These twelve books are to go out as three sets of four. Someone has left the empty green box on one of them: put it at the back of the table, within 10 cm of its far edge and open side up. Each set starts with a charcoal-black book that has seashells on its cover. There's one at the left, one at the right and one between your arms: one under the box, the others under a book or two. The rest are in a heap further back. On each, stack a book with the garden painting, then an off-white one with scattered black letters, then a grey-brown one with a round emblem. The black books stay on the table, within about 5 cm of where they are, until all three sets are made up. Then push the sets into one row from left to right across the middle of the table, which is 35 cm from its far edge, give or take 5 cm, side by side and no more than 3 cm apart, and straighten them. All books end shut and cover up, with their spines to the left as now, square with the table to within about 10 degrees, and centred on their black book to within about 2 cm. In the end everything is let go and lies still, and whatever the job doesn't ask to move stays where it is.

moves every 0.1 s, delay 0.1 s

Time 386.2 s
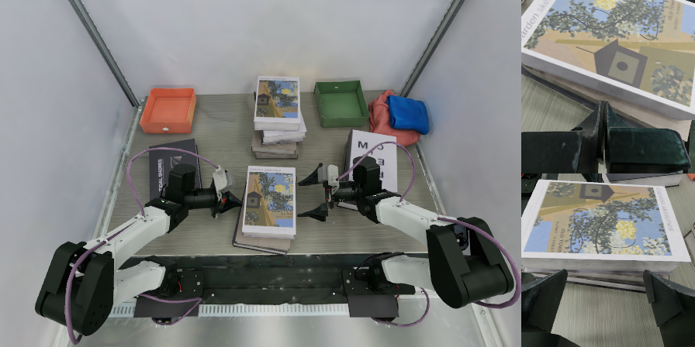C560 R526683334402521508507495600092 L483687333589539521527492404000

R502511493494502498500 L500494512506498500500
R502511494494502498500 L500494511506498500500
R502511494494501498500 L500493511506498499500
R502511494494501498500 L500493511506498499500
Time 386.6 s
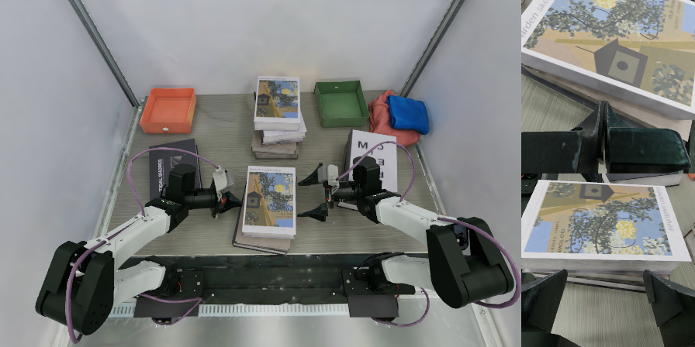C560 R526683334403521508507495600092 L483687333589539521526492404000

R502511493494501498500 L500493511506498499500
R502511494495501498500 L500493511506498499500
R502510494495501498500 L500493511506498499500
R502510493495501498500 L500494510506498500500
R502510493495501498500 L500495508504498500500
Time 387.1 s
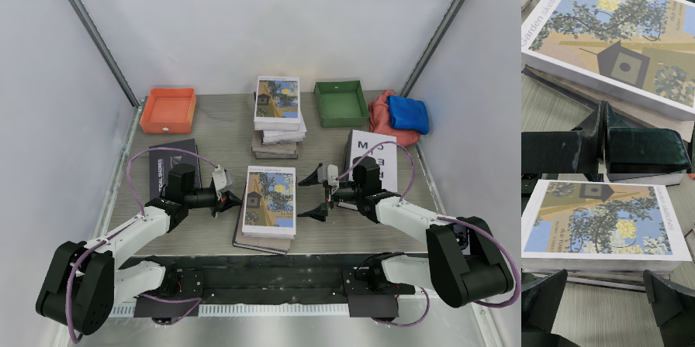C560 R526683334403521508507495600092 L483687334589539522527493404000

R502510494495501498500 L500497506503498500500
R502510494495501498500 L500498504
R502510494495501498500 L500499504
R502510493495501498500 L500500503
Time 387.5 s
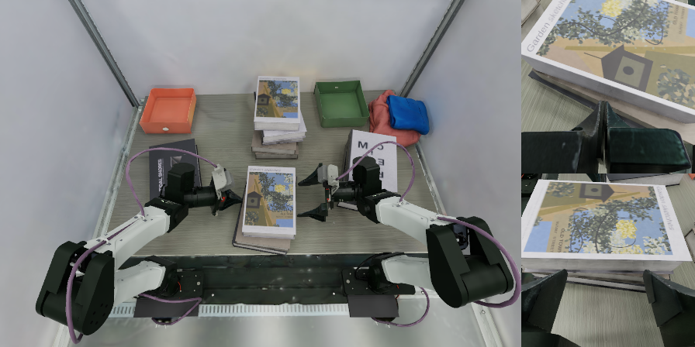C560 R526683334403521508507495600092 L483686335590537524527496404000

R502510494495501498500 L500500502
R502510494495501498500
R502510494495501498500
R501510494495501498500
R501510494495501498500
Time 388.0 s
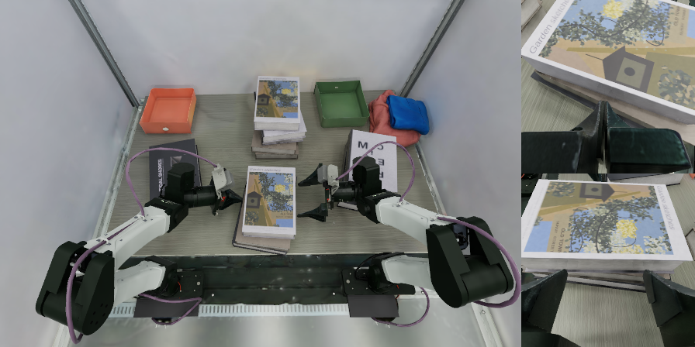C560 R526683334403521508507496600092 L483686336590537525528497404000

R501509494496501498500
R501508495496501498500
R501508495496501498500
R501507495496501499500
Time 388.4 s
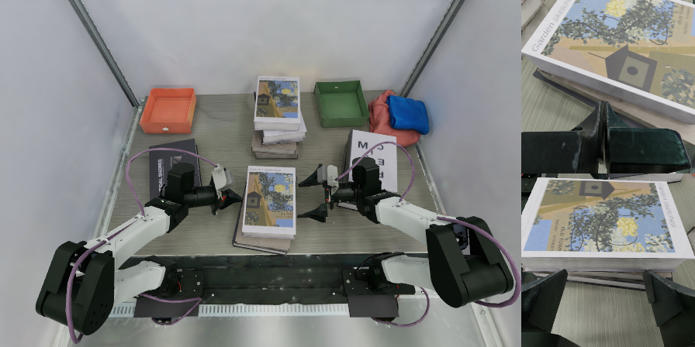C560 R526684334403522508508497600092 L483686336589538526529498404000

R501506495497501499500
R501506495497501499500
R501505496497501499500
R500505496
